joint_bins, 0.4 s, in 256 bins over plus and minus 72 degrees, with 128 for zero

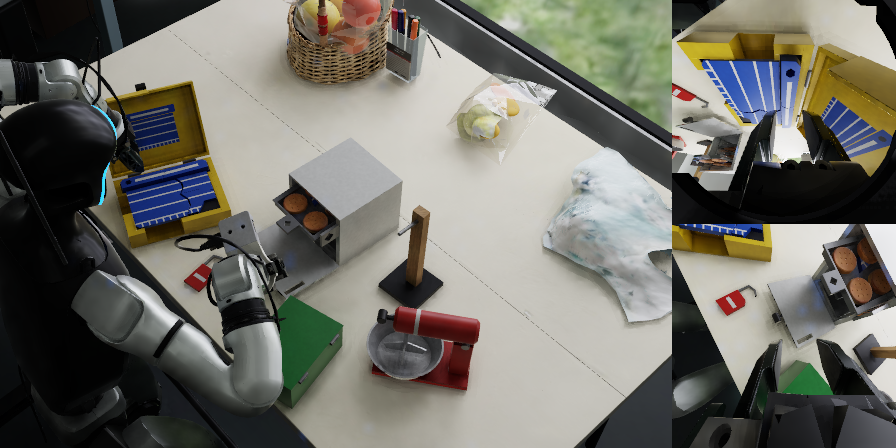R joints -43 -66 26 -47 64 73 1, 251 -87 101, 49 44 -75, 86 -41 31, 39. L joints -114 110 -114 -21 83 -55 5, 231 250 89, 34 -12 -93, 34 94 0, 30. Camera -203 -794 1200, 42 49 -76, 77 -64 0

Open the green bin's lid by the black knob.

94 113 173 132 84 109 196 117 128 128 128 128 128 128 128 90
